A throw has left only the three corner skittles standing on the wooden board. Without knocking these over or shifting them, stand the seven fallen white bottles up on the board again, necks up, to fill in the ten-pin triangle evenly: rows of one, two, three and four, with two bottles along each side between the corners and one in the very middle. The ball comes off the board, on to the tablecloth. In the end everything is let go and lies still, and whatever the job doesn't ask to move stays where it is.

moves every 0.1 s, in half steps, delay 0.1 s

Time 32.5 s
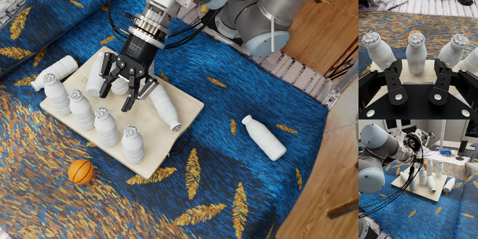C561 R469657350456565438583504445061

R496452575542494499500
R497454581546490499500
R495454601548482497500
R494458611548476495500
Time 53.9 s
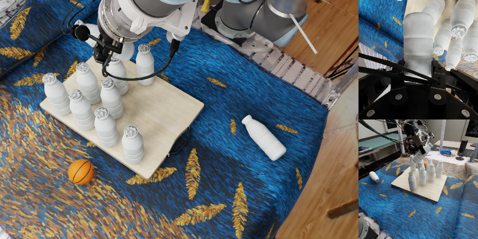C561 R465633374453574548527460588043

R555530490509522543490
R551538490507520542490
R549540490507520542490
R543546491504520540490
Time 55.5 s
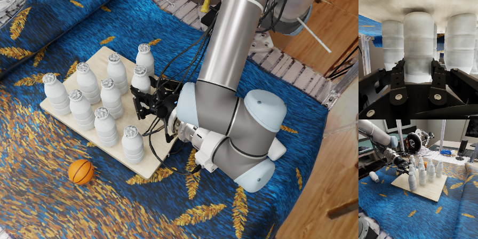C561 R482668371436525573575500566043

R500506500
hold
hold
R500500500500500500518
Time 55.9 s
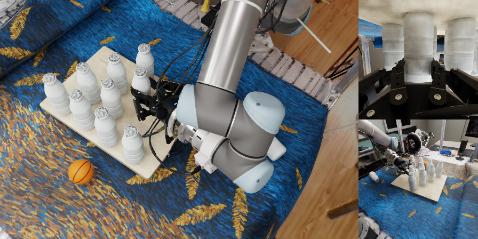C561 R482668371436525573575500566043

R500500500500500500518
R500500500500500500518
R500500500500500500514
hold
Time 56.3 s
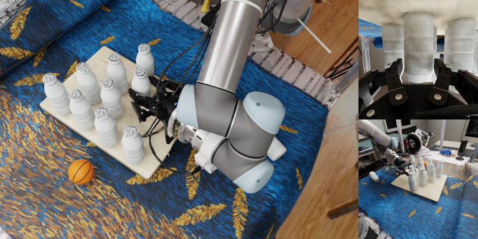C561 R482668371436525573575500566061

hold
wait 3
R509486491
R516474480
R534452464
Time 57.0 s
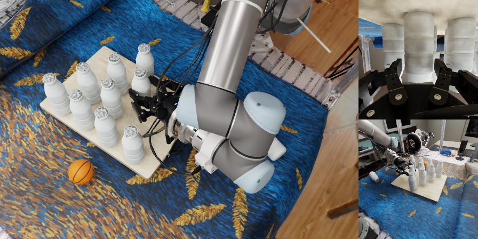C561 R484666370436524573575500566061

R541442455498500498500
R561448455485500488500
R570464462473502477500
R587484470458502464515
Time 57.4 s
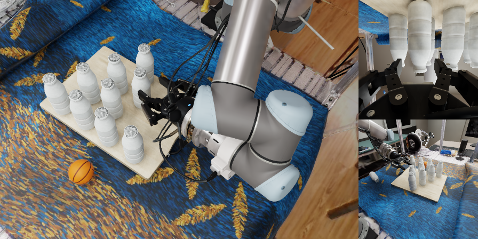C561 R493658363438534571575500566061

R594494473449504457515
R600506479440504452515
R602510481438504451500
R601514485438504451500
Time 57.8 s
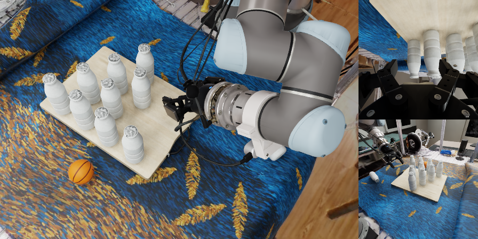C561 R511659358455571554577501563076

R601514485438502449500
R601516485436504449500
R601516483436504451500
R601518483436504451500
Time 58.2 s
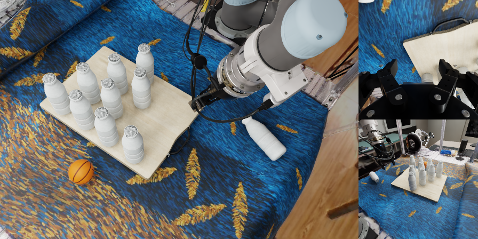C561 R529662355483596521579501561076

R601518483436502453500
R603520482436502451500
R602522481436504453500
R592522480441502456500
